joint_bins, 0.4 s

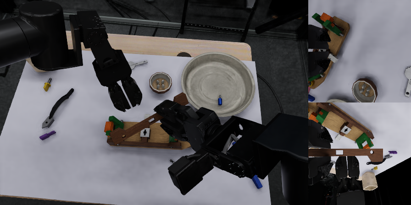R joints -114 -51 122 -149 -24 42 3, 375 17 188, 44 63 -64, 54 38 75, 17. L joints -106 37 -121 -82 -155 28 68, 430 109 126, -27 -27 -92, 48 -87 11, 5. Camera 155 21 759, 41 3 -91, 7 -100 0

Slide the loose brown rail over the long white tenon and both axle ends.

124 112 155 144 177 89 126 0 128 128 128 128 128 128 128 14
